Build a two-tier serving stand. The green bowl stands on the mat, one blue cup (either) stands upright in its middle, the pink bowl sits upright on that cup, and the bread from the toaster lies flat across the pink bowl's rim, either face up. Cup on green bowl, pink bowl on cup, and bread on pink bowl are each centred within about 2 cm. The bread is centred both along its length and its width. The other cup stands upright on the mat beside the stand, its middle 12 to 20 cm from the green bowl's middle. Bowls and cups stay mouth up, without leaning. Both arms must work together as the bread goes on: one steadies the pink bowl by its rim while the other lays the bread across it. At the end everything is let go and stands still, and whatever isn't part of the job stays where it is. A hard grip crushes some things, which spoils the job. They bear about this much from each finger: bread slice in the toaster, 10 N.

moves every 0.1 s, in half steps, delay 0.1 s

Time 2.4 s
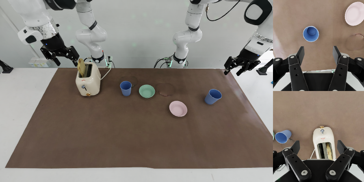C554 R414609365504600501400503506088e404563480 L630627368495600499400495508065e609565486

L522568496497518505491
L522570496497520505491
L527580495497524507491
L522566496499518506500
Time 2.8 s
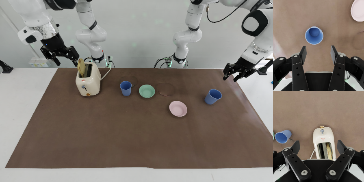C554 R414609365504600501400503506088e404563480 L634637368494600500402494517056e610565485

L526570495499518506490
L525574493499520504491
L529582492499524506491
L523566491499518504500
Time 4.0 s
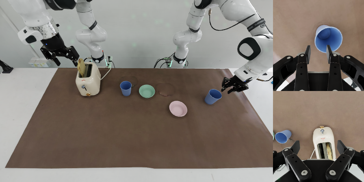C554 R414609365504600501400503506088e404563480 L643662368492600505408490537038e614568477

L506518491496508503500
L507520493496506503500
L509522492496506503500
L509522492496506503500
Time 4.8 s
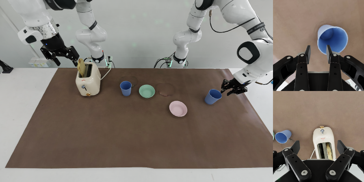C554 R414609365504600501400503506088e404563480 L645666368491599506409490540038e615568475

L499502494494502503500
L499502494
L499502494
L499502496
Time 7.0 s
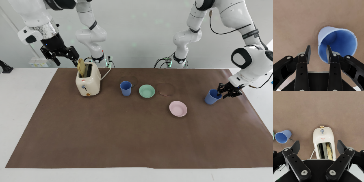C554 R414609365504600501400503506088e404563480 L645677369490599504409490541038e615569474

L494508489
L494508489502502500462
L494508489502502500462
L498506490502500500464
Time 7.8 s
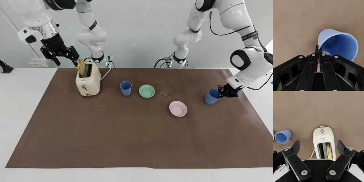C554 R414609365504600501400503506088e404563480 L644678368490599504410489542003e615569472

hold
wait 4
L503482504
L503466504
L501442504
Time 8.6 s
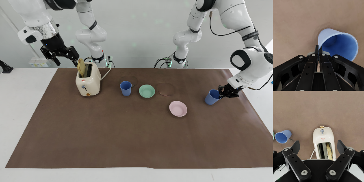C554 R414609365504600501400503506088e404563480 L644677367490599503410490542003e615569472

L500422510
L499420515
L498424519
L498448521
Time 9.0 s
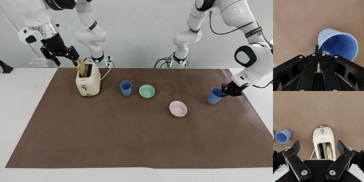C554 R414609365504600501400503506088e404563480 L644667365490599503410490542003e615569473

L498468523
L500484522
L500490522
L500490520
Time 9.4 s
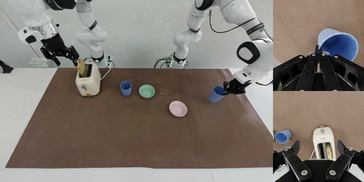C554 R414609365504600501400503506088e404563480 L644666366490599503410490543003e615568475

L500490520
L500490518
L499490515
L500494510
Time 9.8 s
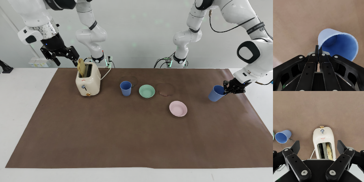C554 R414609365504600501400503506088e404563480 L644664367491599504410490542003e614568475

L500500508
L499504506
L499506504
L500504502
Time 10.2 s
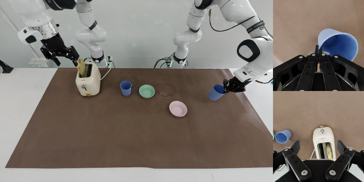C554 R414609365504600501400503506088e404563480 L644664368491599505410490541003e614568476

hold
L503500495
L503500495
L503500495
L501500496
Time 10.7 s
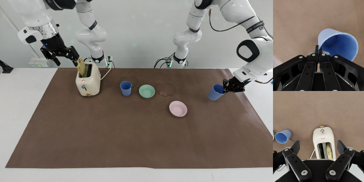C554 R414609365504600501400503506088e404563480 L644664368491599504410490541003e614568476

hold
hold
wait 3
R494510520500498500495 L484484501
R489522539500496500495 L470466504
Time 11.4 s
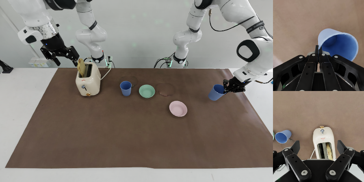C554 R414609366503600502400503506085e404563482 L644664368491600504410490541003e614567477

R482536565498492502487 L442458507
R476542584496490503491 L419456512
R472544597494488503492 L405460516
R469544604494488503490 L398474520
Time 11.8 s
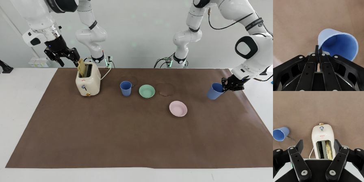C554 R412615374503600504400503503074e403562490 L634658368492600503410491542003e611566480

R468546606494488503491 L397486524
R467550604493486504490 L395496525
R471540579493488504500 L421500522
R471542579493488504490 L418500518
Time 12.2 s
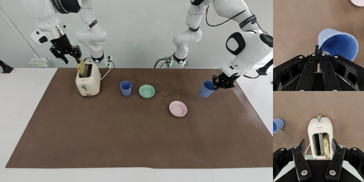C554 R410621387503600503400503498064e401562503 L620657371492600504410492542003e608565484

R471542581493488505490 L416498517
R468546588493488505491 L403498515
R473538570493490505500 L419496512
R473536572493490504492 L412496511
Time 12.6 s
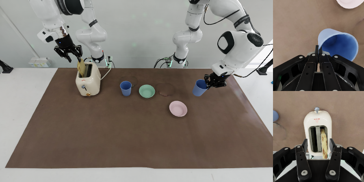C554 R407626396502600503400502495055e400563512 L611657372493600505410492542003e607565486

R471536573493490504492 L411496511499498506497
R468540578493488504492 L399496514499498506497
R472532563493490504500 L414496511499498506497
R475526552493492504500 L412496511499498506497
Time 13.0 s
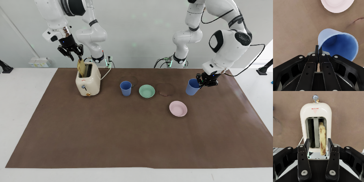C554 R405631405502600503400502491047e399566522 L599657374494600505410492542003e605565488

R478522543493492504500 L409496512499498506497
R477520541493492504500 L399496514499496506497
R478516531493494504500 L414496511499498506497
R480512522493496504500 L411496513499498506497
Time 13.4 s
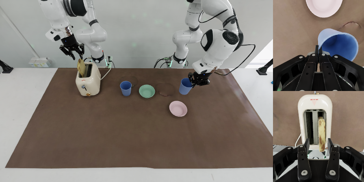C554 R404634411502600503401502489047e398568528 L587657375494600504410493542003e603565489

R482506514493496504500 L409496514500498508497
R483504509494496503500 L397496514500498508497
R485502505494496503500 L415496513502498508497
R485502505494496503500 L411496513501498506497
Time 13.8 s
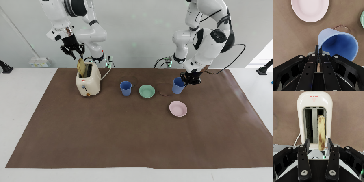C554 R403635412501600502401501488047e398569530 L575657377494600504410492542003e601565489

R487500505494498503500 L409496512501498506497
R491500506 L396496510501498506497
R495498505 L412496507502498508497
L409496506502498508498
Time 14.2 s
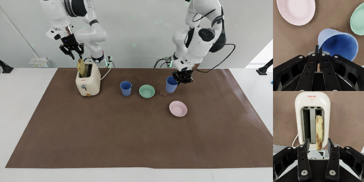C554 R402635413500600499401500488047e398570532 L563657380494600503410493542003e600565490

L405496504502498508497
L393496503504498507497
R501502496 L406496500504498507497
R501502496 L402498497504498507497
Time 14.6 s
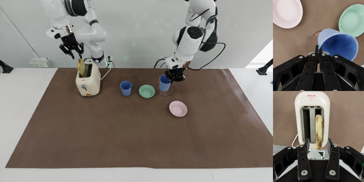C554 R402634413500600499401500487047e398571533 L552657382494600502409494542003e599565490

L399500493505498507497
L389502495505500507497
L407502492505500507497
L413524491505500507497
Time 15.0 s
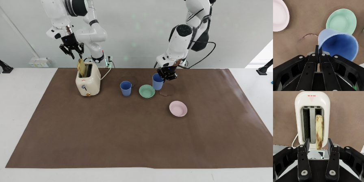C554 R402634413500600499401500487047e398571533 L541656384493600502409493542003e598565488

L418544488505500505497
L422554489505500505497
L435570488
L451582487
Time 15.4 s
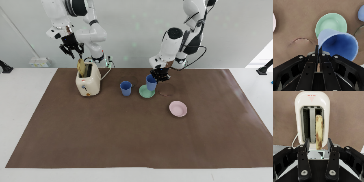C554 R402634413500600499401500487047e398570533 L532662384491600503410491542003e596566483

L469582488
L480578490
L484562491
L484548493
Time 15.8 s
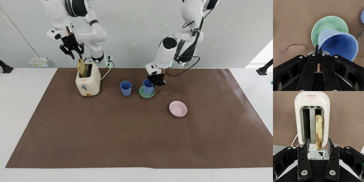C554 R402635412500600500401500487047e398570532 L530674384491599504410490542003e596568478

R500496498 L484530493
R500494500 L484518493
R500494500 L484510493
R500496500 L484508493
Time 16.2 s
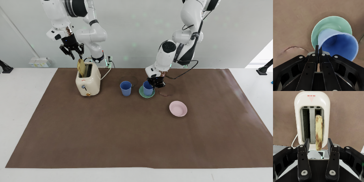C554 R402635412500600499401500488047e398570532 L530676384491599504410490542003e595568476

L485506495
L488504492
L492502491502500500523
L496500493502500500524
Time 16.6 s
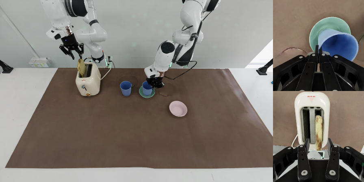C554 R402635412500600499401500488047e398570532 L528677383490599504410490542009e595569475

L499500496502500500523
L500500502502500500511
L503498504
L505496505
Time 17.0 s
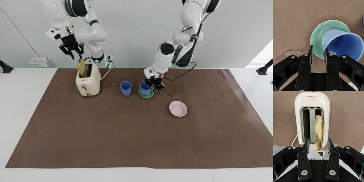C554 R402635412500600499401500488047e398570532 L528677382490599504410489541026e595569474

L505496505
L505498505
L505498503
L503498504
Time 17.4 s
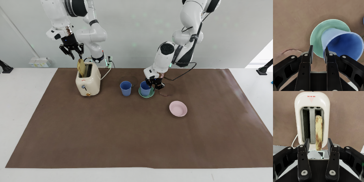C554 R402635412500600500401500488047e398570532 L528677383490599505410489541026e595569474

L502498502
L502498502
L502498502
L504476501
L506456501
L522436488500502502500
L534422477501506504500
L536430477501508506500
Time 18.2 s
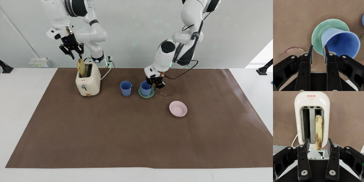C554 R402635412500600500401500488047e398570532 L530671381492600505409490541026e596569475

L546458464502514512500
L555486457505520515500
L561506449508522519500
L564518443510524520500
